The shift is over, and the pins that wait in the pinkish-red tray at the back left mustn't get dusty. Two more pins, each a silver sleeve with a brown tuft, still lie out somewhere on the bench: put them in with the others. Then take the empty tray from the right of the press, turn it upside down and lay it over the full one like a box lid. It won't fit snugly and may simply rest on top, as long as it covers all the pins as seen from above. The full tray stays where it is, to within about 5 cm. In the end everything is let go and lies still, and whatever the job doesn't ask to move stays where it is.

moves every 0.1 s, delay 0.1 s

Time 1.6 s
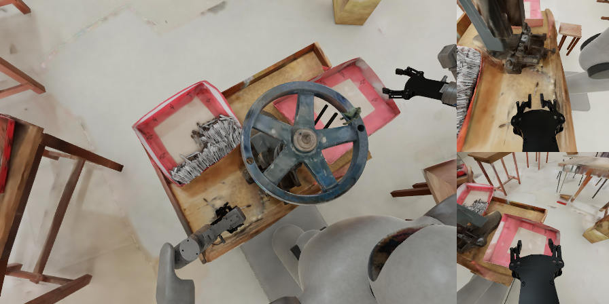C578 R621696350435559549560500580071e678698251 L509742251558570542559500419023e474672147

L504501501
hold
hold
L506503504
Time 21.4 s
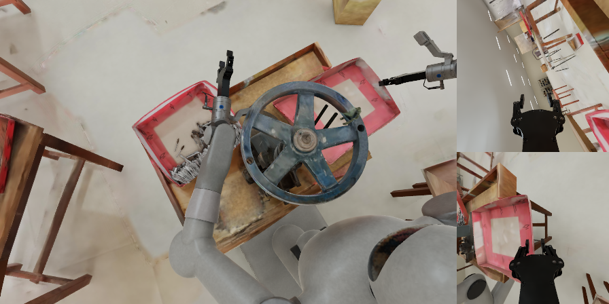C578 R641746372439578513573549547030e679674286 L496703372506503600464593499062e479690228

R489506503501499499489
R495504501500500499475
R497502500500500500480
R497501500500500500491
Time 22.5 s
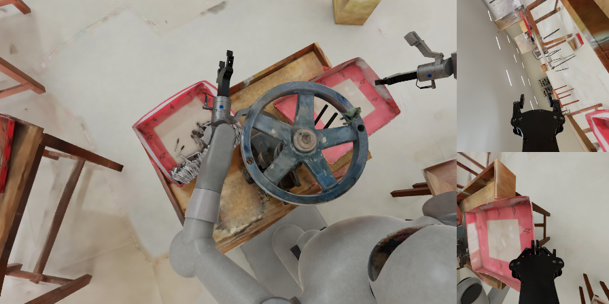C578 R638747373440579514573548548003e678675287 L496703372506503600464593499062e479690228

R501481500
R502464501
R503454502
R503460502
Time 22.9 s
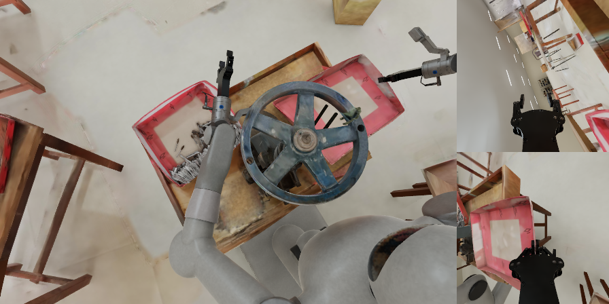C578 R638736373440579513573548548003e680671286 L496703372506503600464593499062e479690228

R503469501
R502483501
R501492501e501491502
R499497501e500493502
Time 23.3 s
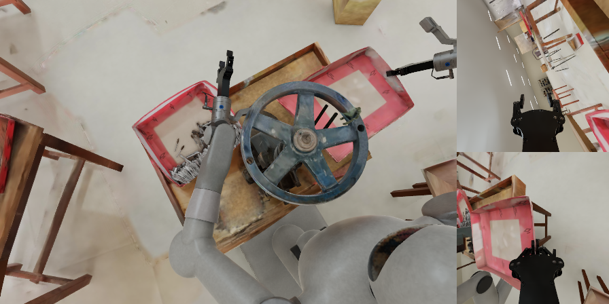C578 R639729373440579513573549548003e682666285 L496703372506503600464593499062e479690228

R501497501
R500495502
R500496502
R500498501
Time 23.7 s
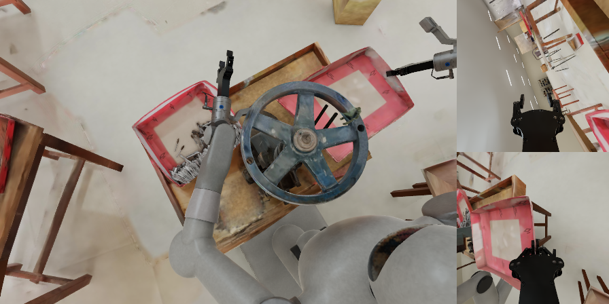C578 R639729373440579513573548548003e682664286 L496703372506503600464593499062e479690228

hold
hold
hold
hold
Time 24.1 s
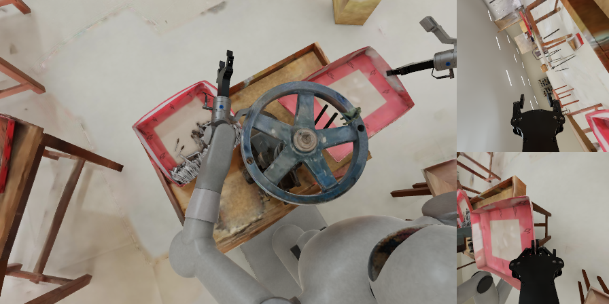C578 R639728373440579513573548548003e682666286 L496703372506503600464593499062e479690228

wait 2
R494498506499504502498
R488497512498508503498
R471494524497516507498
R460491534496523510498
R450489535496524513498
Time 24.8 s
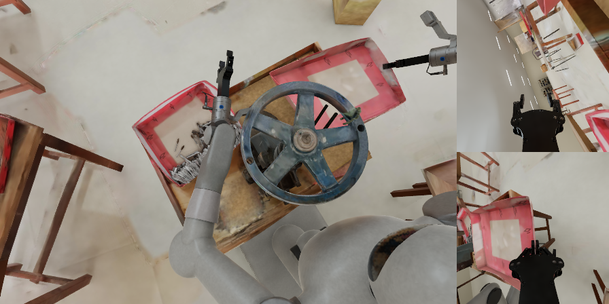C578 R630726382438575523578556529003e679672288 L496703372506503600464593499062e479690228

R452491539494527511498
R442491538493529513498e477525513
R432490537492531514498e474525513
R428493528490529513498e471528512
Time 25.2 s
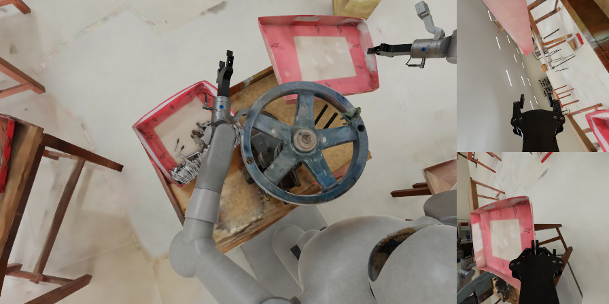C578 R617723396440569541576565504003e671680291 L496703372506503600464593499062e479690228

R425495519490526513498e465533511
R425496508493520511498e462535508
R429496502497514508498
R433496497498511507498
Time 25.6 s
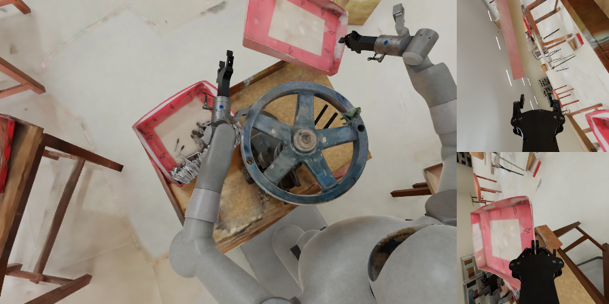C578 R591723401447566553563573472003e659691294 L496703372506503600464593499062e479690228

R432498492498509506498
R430500486499508505498e454527500
R427500482499507505498e451526498
R431500480498505505498
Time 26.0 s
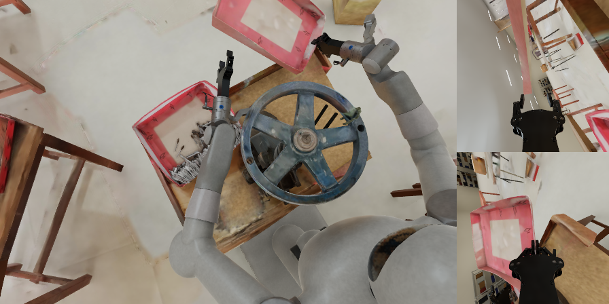C578 R565724397451564559553575462003e643700295 L496703372506503600464593499062e479690228

R440500483499504504498
R458498489500503503498
R472498491
R488498497
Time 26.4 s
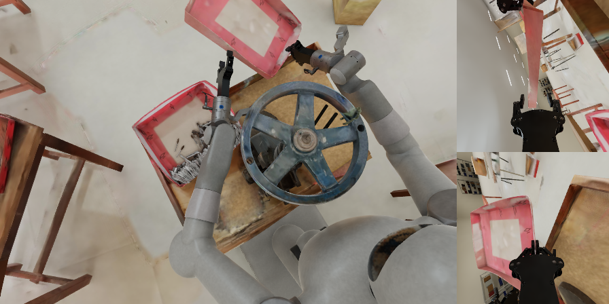C578 R548724392452563561549577458003e632704294 L496703372506503600464593499062e479690228

R495499499
hold
R498499500
R498499500
hold
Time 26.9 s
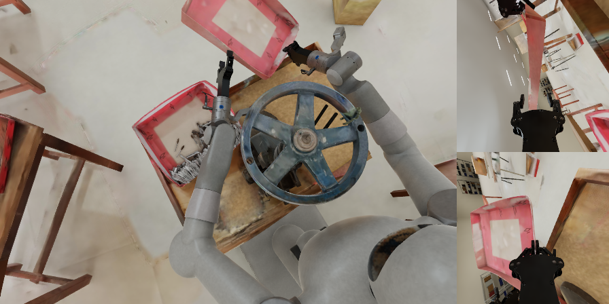C578 R547724392452563561549577459003e631704294 L496703372506503600464593499062e479690229

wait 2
L501500507
L502500513500501501500
L507500522500503502489
L508501527500504503489
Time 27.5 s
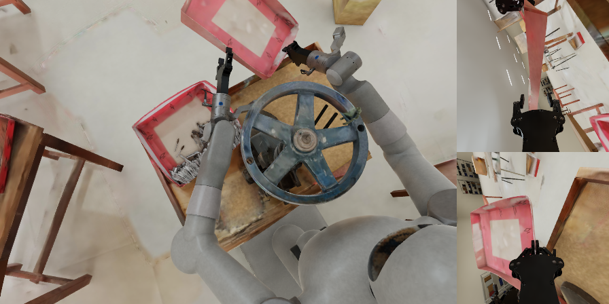C578 R547724392452563561549577459003e630704294 L495703377506502600463593500060e482689233

L507500522500503502480
L505501514499502502485
L504502506499501501460
L504501503499501500460
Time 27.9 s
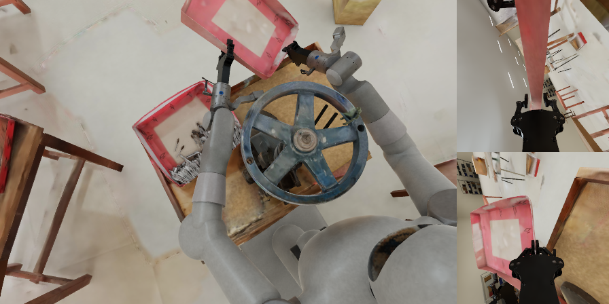C578 R547724392452563561549577459003e630704294 L497702383509502600460592501029e486686239

L503502501500501500472
L503501501500501500479
L503502500499501500479
L503502500499501500479
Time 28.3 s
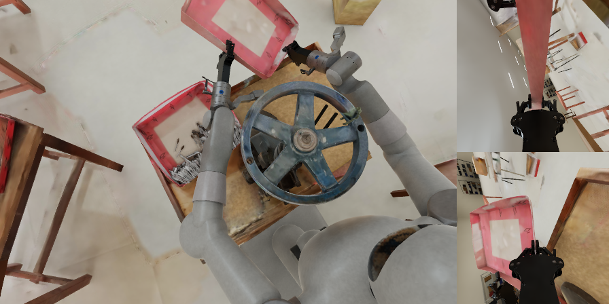C578 R547724392452563561549577459003e630704294 L497702383509503600460592501023e487686240

L503501500
L503501500
L502501500
L502501500
L502500500
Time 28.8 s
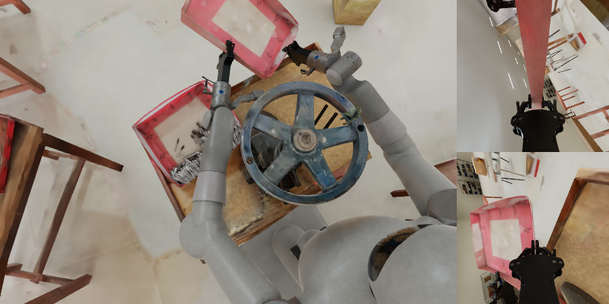C578 R547724392452563561549577459003e630704294 L497703383509503600460592501023e487686240

L502500500
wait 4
R500499499500500500522
R501499499500500500522
R502499499500500500517
R504500500 L496499500
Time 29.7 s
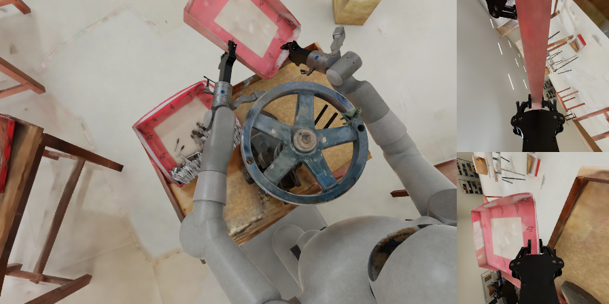C578 R546723391451563561549577459023e631704294 L499703383511503599460592501023e487686240

R516492497 L495499500
R526484494 L495500500
R538482498503497495500 L496500500
R544484500506492491500 L497499500
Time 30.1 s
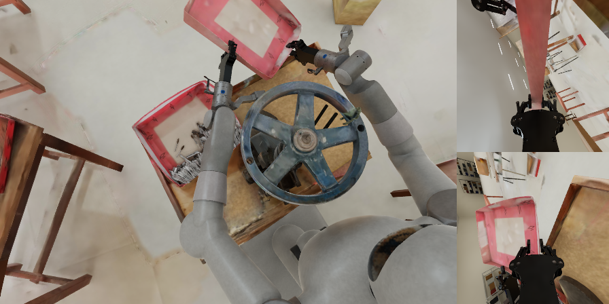C578 R553717389450563560551577462024e638702294 L498703383511503599460592501023e486686239

R554487507511487485511 L489496489501499496490
R559489512514484481511 L481494478501500492490
R563490514514483480514 L469493462501501486490
R563489514515482480508 L465490451502503482490
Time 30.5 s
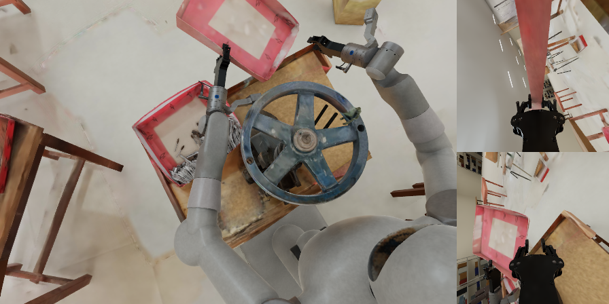C578 R573711392449562559573567492037e655694294 L491700375511500599472596503023e480688230

R562491514515483480511 L460489446502502482490
R561492513513484480508 L461489446502502482490
R546495510509489485507 L462489446502503482490
R533496508506494491500 L462489446502503482490
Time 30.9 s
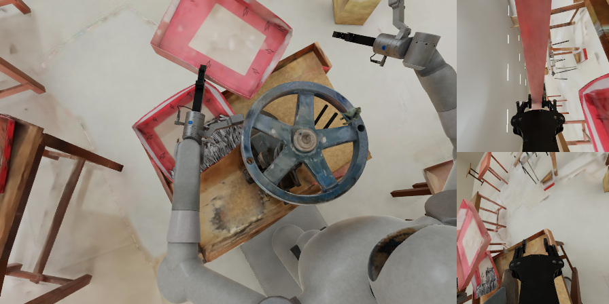C578 R594706397450563560586546523048e668683292 L475695353513493599500600507023e470690209

R516500503502497495500 L464489447502502480490e491501451
R510502503 L467489448502503478490e495501454
R504501502 L473489451502504474490
R504500502 L477489454501505471490
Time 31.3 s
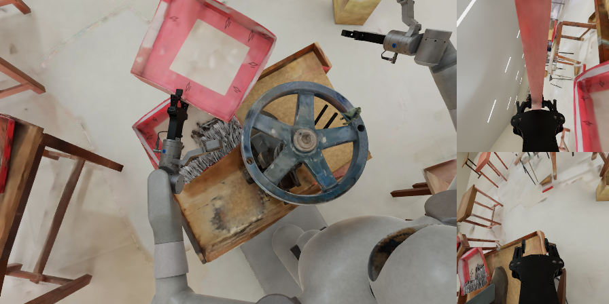C578 R597706397450564559586543526050e671680292 L461689332513485598534593510023e466689190

R503500502 L487488458501507467490
R503500502 L491488460501507464490
R503501501 L497488462501509460490
R502501501 L499488464501509458490
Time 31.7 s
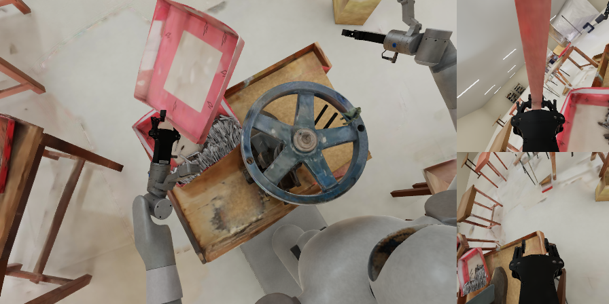C578 R597706398451564559587543526050e671680292 L456683315512475596580560506023e466685176

L502490467501509458490e505494472
L505493470500509458490e506494473
L508498475499509458490
L510504480498509458490
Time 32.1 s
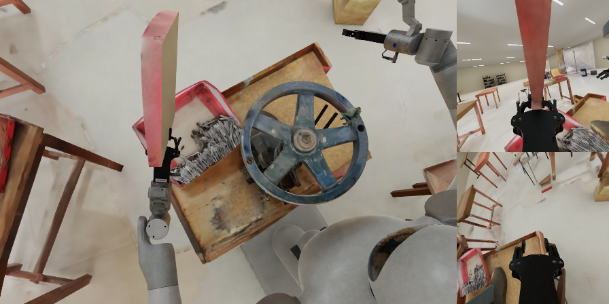C578 R598706398451564559587542526050e671680292 L456679303505468595600499494023e467682166

L513510487497509458490
L516513491496510458490
L518516493496510458490
L519517495496509459490e512511489
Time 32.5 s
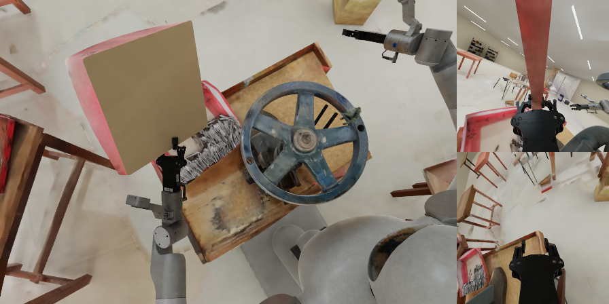C578 R598706398451564559587542526050e671680292 L461684299497471596577438484023e470682160

L522523496497504461490e516519490
L525526495497500463490
Re503496499 L530535495496495467490
Re503496499 L533539495496490470490
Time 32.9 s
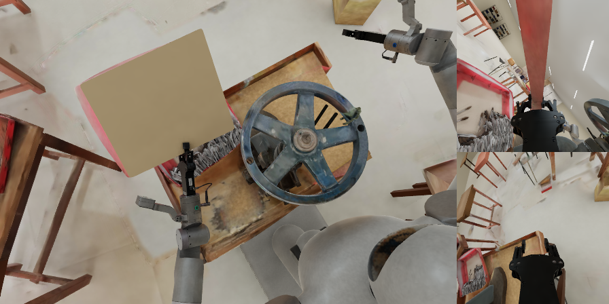C578 R598707398451564559587542526050e671680292 L470695297484481597535407487023e477690158

L535543496496487472490e541545500
L536543496495486475490e548547504
L527532497496489482490
L519520498498493488490
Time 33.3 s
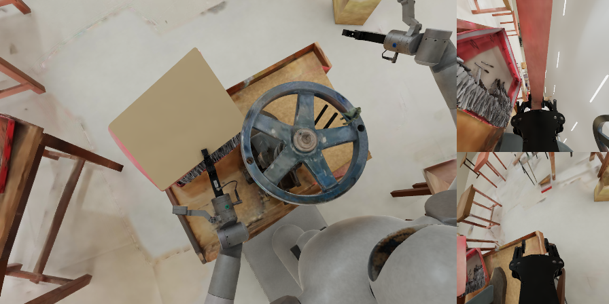C578 R598707398451564559587542526050e672679292 L483712296463497593503400497023e490703158

L507508498500496495490
L503502499
hold
hold
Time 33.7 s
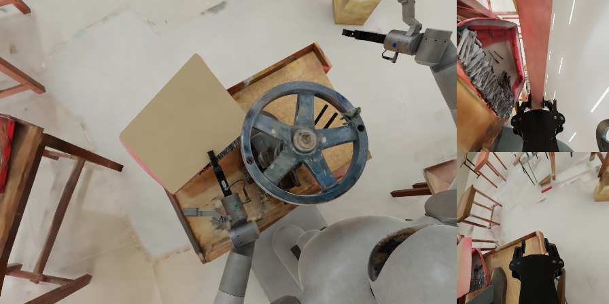C578 R598707398451564559587542526050e672679292 L485714296460498592498400498023e495707159

hold
L501504497
L504508494
L507515490499499499490
L508518488499498499490
